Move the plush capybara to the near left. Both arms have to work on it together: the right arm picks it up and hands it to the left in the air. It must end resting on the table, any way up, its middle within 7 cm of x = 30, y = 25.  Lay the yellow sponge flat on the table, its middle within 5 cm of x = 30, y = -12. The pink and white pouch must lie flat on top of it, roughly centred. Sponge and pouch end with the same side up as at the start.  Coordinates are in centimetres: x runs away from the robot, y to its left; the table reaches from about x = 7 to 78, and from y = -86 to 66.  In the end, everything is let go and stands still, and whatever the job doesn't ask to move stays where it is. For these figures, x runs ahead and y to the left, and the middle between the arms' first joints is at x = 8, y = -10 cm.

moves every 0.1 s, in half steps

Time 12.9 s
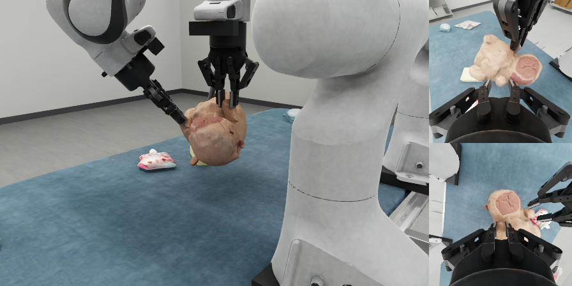C518 R503533431500600501411500545020e606412443 L478542437563575518526502403043e512417370

L510512502
L509512504
L509514504
L504508503500500502460
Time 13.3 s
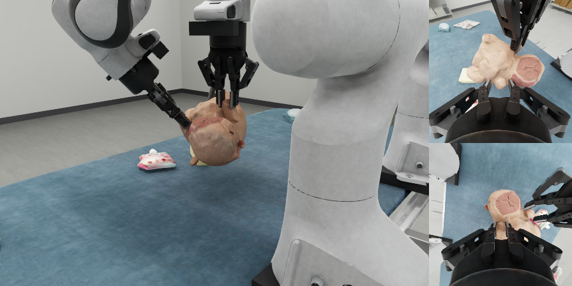C518 R503533431500600501411500545020e606412443 L480544437563575518526502403042e513418371

L500504502500500502460
L500502500500500500460
L500502500500500500469
L500502500500500500477
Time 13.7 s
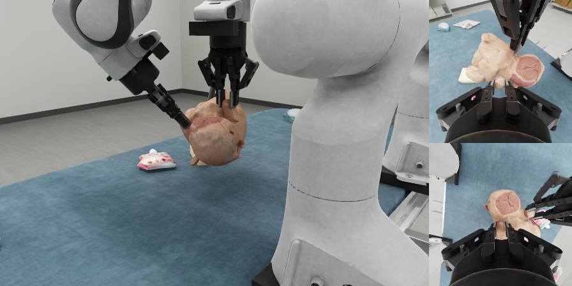C518 R503533431501600501411500545019e606412443 L480544437563576518526502403022e512418371

L500502502500500500478
L500502502500500500478
L498502502500500500478
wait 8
R500500500500500500527
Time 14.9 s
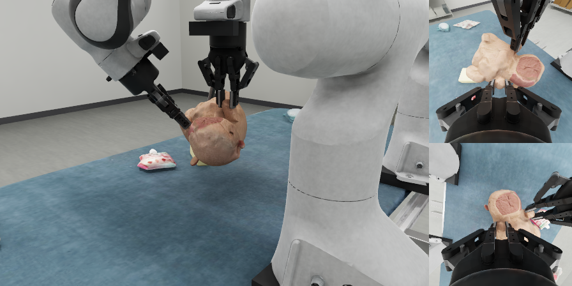C518 R503533431500600501411500545019e606412443 L480544437563575518526502403022e512418371

R500500500500500500527
R500500500500500500527
R504502503500502500518
R503502505500502500510
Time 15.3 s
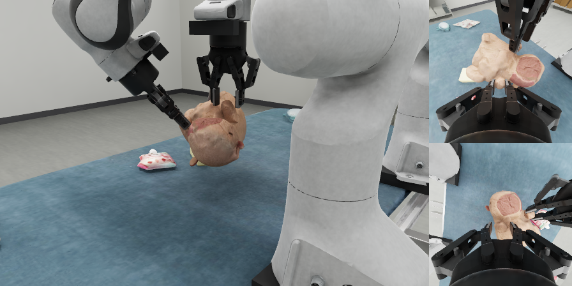C518 R503533430500600501411500545045e606412443 L480545437563576518526502403022e512418371

R501502504
hold
hold
hold
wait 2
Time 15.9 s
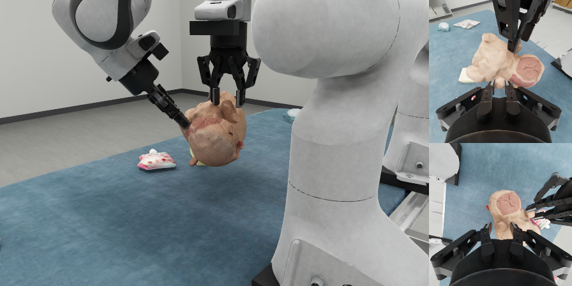C518 R504533431500600501411499546046e607412443 L480544437563575518526502403022e512418371

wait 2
R500480500
R500460500
R498440508504496499500
R499438516506492499500
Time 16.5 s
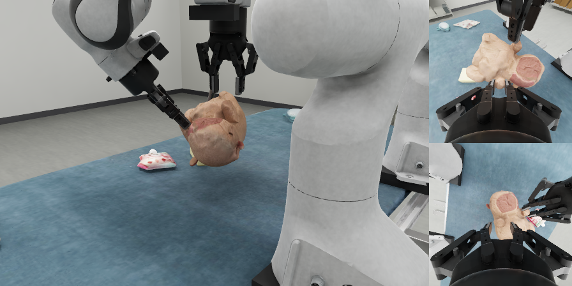C518 R503525431500600502410498544046e610412444 L480544437563575518526502403022e512418371

R493484535510486500500 L494500478
R487524551514480501500 L489500457
R484554556516478501539 L481498435500508502490
R482554545514480503539 L478498428500514502490
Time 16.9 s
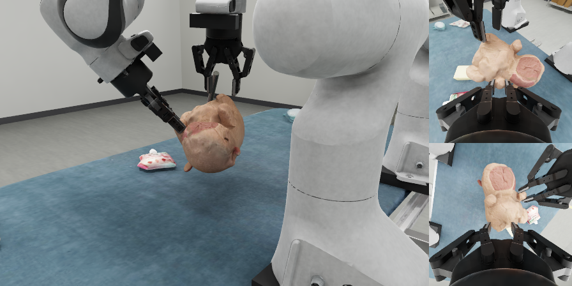C518 R500529441498599512405494530053e607412444 L477544427563576516523502403022e513417368

R492530527510488502536 L487500456498510502490
R495524523508490502528 L487502456500510500490
R492526527510486500519 L485502444500516502490
R489538534510486500511 L478500430500518502490
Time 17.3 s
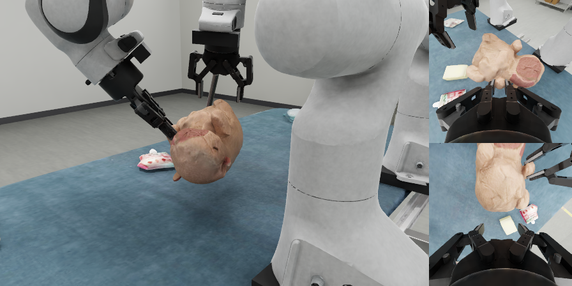C518 R499536447496598518402492520083e603413443 L474545416563577509513501401022e512417366

R489540532510488500500 L478498430500516500490
R490532531510486500500 L481498435498516500490
R492530531513486499500 L479500432498518500490
R494522521506492499500 L483500456500512500490
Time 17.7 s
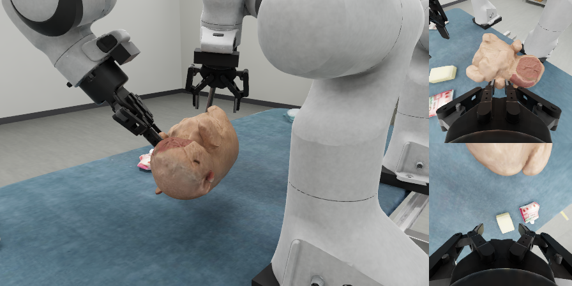C518 R498543453495597525401492510085e596414442 L470544403564577502502501400022e511416364

R492524519506492499500 L485500456500512500490
R491524525508488500500 L482502447500516500490
R489534532513486499500 L478500428498518498490
R491524523508492500500 L483500454498510498490
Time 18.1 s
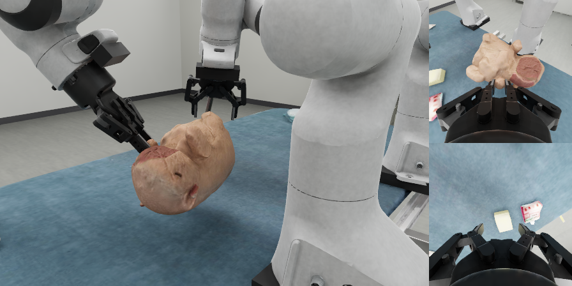C518 R496549458493595530400493501085e591416442 L467544391564576495492500400022e510417363

R492522521508492500500 L484510458498512498490
R490526529511488498500 L483520452500516498490
R489538534511486498500 L480524439498516498490
R484542536511486498500 L483536456500514498490
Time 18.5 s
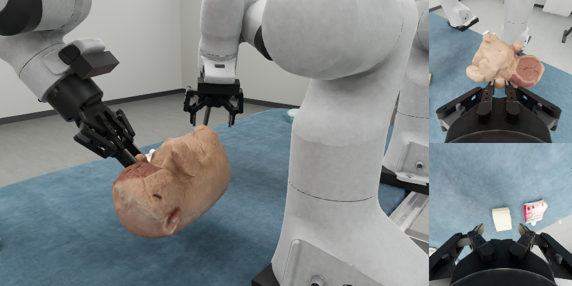C518 R495554463492593535400495493085e586418442 L464547382565575489483500401022e507418363

R487534532513486499500 L488546477498514498490
R490528527513490499500 L493550486498512498490
R492526521508492500500 L493540492500508500490
R490520518506492499500 L494526499
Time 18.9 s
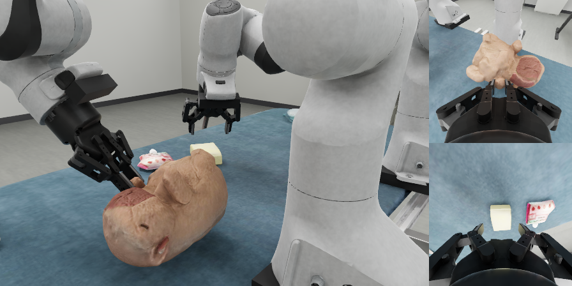C518 R493561468490591541401497483085e578422442 L463556378564575483475500403022e501421369

R492518519506494499500 L498524500500502500490
R493514515506494499500 L500526500
R494508507 L498518502
R497506505504498501500 L497510504
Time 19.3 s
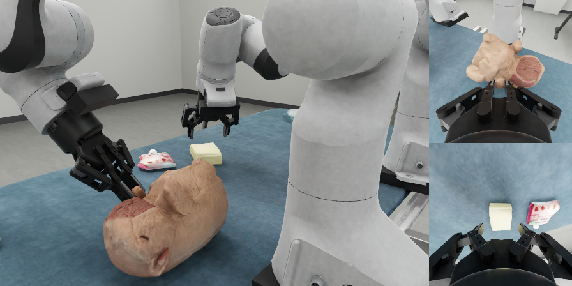C518 R493564471490590543402499480085e576423441 L463560378565574482475499403022e499423370

R496508507504498499500 L498508502
R496512509504496499500 L498514502
R494512509 L498518502
R494510509504496501500 L498516502
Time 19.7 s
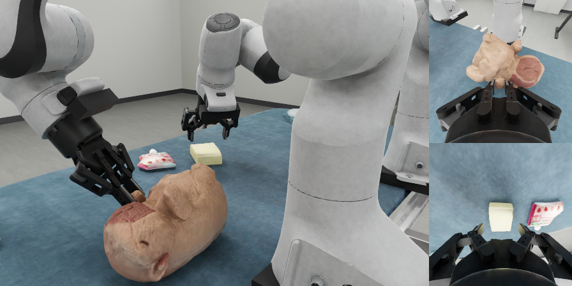C518 R492567472489589545403500477085e573425441 L463562378565574482475499403022e498423371

R497504505 L497508504
R496500501 L497504504
L498504502
L498504502
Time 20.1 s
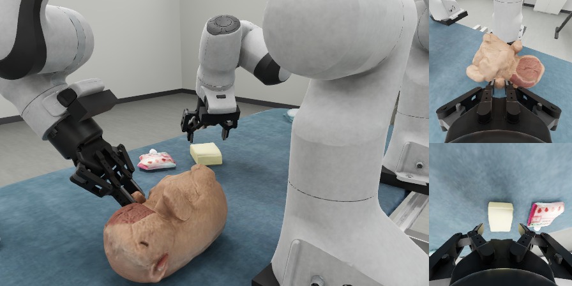C518 R492567472489588546403500476085e573425441 L463562378565574482475499403022e498424372

L498504502
L498504502
L498504502
L498504502
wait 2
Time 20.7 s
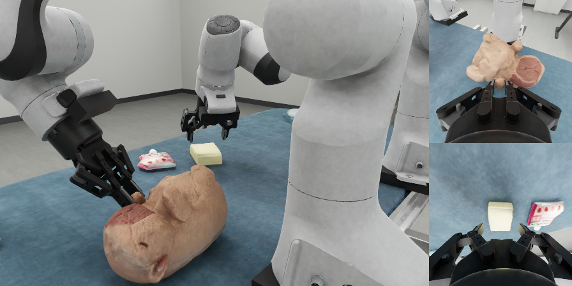C518 R492567473489588546403500476085e573425441 L462563378565574483475500403022e497424372

hold
hold
L500502500500502500524
L500500500500502500524
L500500500500500500524
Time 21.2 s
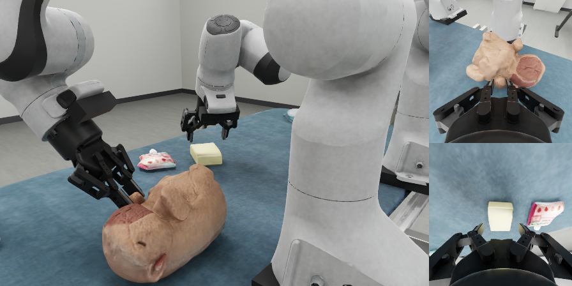C518 R492567473489588546403500476085e573425441 L462563378564575483474500403033e497424372

L502498498500500498517
L502496498500500498509
L504496499
L504496499
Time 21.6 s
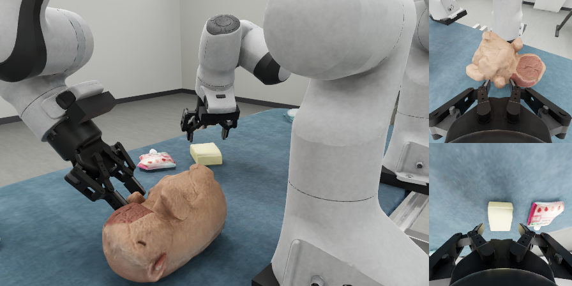C518 R492567473489588546403500476085e573425441 L462563378564575483474500404046e497424372

L504496499
L504496499
L504496499
L502496498
hold
R500522512 L483476505
